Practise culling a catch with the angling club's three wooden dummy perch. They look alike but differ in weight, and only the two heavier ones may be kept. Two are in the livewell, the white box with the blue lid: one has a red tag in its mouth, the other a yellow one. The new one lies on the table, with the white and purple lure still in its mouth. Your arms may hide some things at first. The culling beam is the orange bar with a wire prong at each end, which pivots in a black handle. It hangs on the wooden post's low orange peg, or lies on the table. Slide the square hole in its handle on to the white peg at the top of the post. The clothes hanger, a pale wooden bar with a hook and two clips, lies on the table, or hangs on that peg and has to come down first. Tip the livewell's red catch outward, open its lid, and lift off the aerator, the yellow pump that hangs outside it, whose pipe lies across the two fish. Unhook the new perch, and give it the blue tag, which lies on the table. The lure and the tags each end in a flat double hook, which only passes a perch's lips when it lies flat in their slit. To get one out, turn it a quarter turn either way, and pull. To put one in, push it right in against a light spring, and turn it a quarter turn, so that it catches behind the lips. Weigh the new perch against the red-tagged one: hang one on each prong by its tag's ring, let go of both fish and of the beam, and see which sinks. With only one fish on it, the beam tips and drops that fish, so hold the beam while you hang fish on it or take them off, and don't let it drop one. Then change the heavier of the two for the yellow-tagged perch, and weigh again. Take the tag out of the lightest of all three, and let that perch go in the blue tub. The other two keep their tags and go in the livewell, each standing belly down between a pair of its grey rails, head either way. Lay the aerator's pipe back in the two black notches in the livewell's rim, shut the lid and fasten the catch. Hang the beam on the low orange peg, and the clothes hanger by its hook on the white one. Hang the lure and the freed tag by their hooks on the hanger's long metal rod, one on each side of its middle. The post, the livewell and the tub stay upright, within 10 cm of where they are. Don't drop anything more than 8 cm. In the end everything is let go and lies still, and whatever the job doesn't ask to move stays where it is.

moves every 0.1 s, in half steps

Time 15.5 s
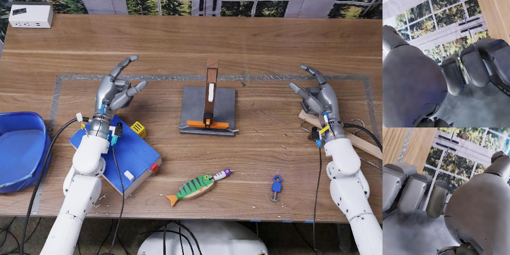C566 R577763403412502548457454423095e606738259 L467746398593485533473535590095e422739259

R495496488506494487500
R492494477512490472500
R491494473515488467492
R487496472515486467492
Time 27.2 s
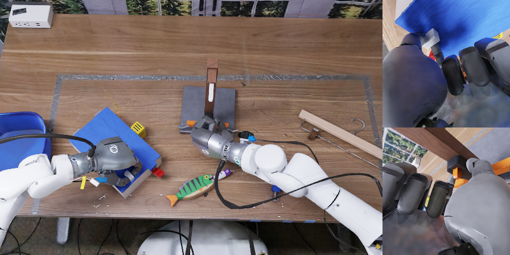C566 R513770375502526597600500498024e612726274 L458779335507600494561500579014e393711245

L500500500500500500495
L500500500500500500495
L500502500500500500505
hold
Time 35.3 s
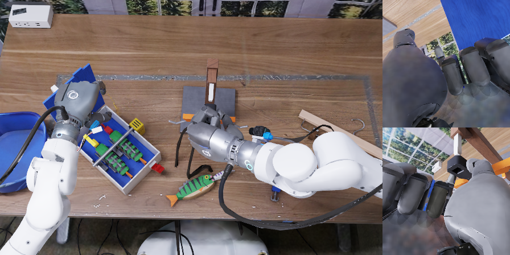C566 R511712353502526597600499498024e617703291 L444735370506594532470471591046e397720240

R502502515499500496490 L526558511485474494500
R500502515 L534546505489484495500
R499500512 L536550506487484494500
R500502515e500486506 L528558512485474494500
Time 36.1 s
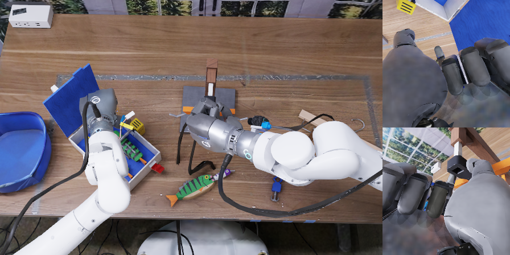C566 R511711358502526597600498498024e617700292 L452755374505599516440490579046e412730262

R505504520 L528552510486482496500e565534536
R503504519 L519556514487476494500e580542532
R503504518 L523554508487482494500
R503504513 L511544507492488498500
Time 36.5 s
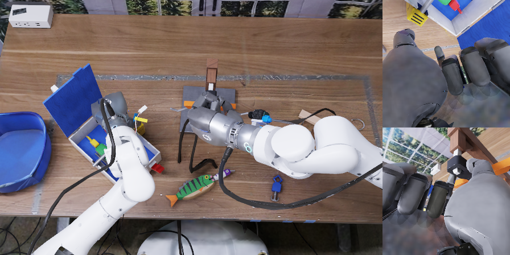C566 R512711361502526597600498498024e617700293 L456765375506599509430497571046e424736268

R501504511e500488506 L506536508496492499500e548528490
R502504509e501486504 L507536504e551532481
R502504509 L502532501496496499500
R502504507 L497524503498494499500
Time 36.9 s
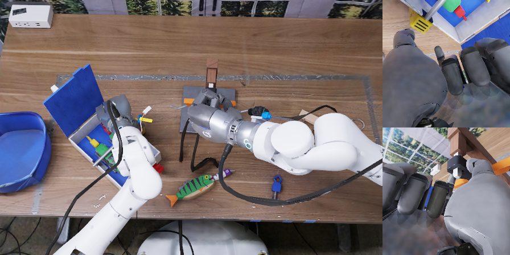C566 R512711363502526597600498498024e617699293 L457771376506600508428499569046e431741266

R503504505 L499516504e532516488
R501504504 L503516503498498499500e535518485
R501504504 L500518500
R501504504 L498516501498496499500
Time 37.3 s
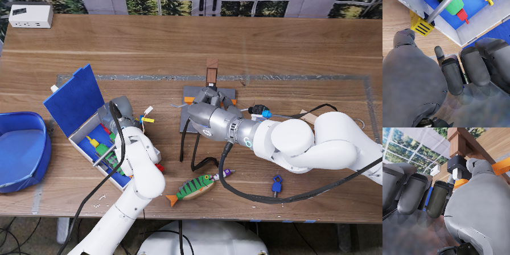C566 R512711364503526597600498498024e617699293 L458774377506600507426500568046e436743264

R501504504 L499514502
R501504502 L502510501e519508493
L502504501e517506492
hold
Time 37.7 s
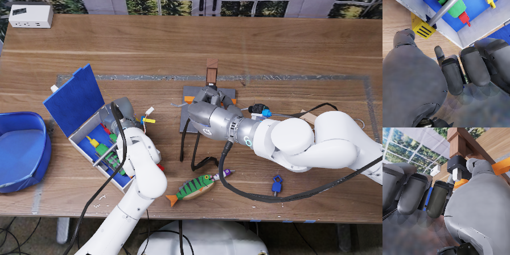C566 R512711364503526597600498498024e617698293 L458776377506600507426500567046e439744263

hold
hold
hold
R500502500499500498525
R500502500499500498525
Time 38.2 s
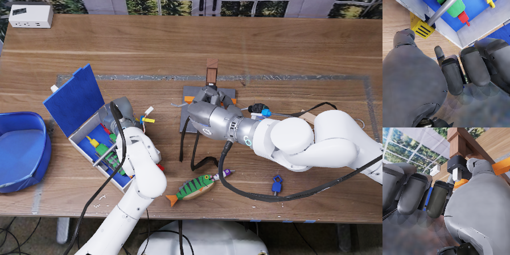C566 R512712364503526597600497498033e617698294 L458776377506600507426500567046e439744263

R500502500500500500519
hold
hold
hold
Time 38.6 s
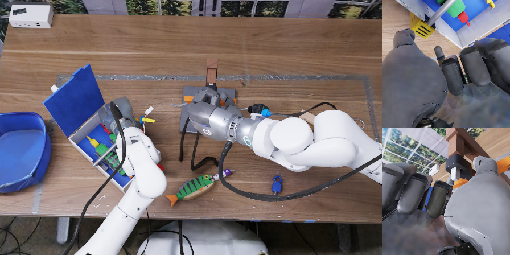C566 R512712364503526596600497498043e617698294 L458776377506600507426500567046e439744263

hold
hold
hold
R500492471
R499486442500502500500
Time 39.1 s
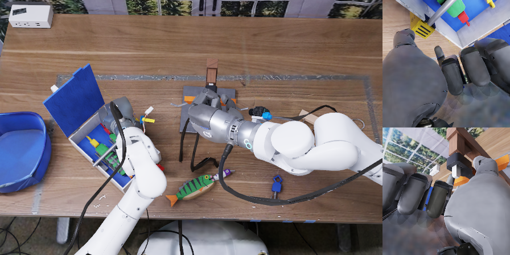C566 R512711361503526596600497497043e618698293 L458776377506600507426500567046e439744263

R497488451
R510494455492508508500
R526498449485520519500 Le515506492
R532504444482524522500 Le517506492
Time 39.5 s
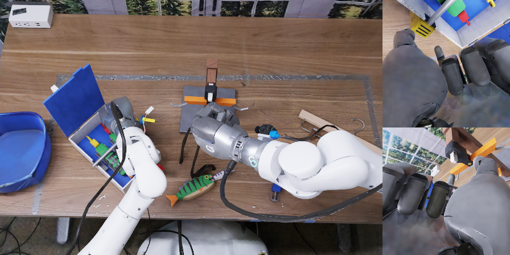C566 R515710350510533594599506488043e622698288 L458775377506600507426500567046e440744263

R535510449480524521500
R535512454480524521500
R535512456480524521500
R535512456479524523500
